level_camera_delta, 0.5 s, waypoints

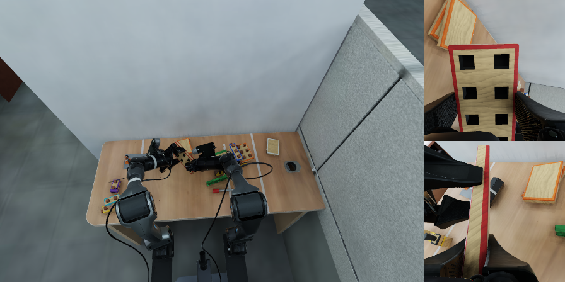R -96 891 474, -75 59 30, 64 53 56, 15. L -143 882 516, 64 54 55, 42 -84 34, 63. Camera 1026, 0 83 56, 100 0 0

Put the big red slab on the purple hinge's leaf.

R501499500500500500485 L500500500500500500522
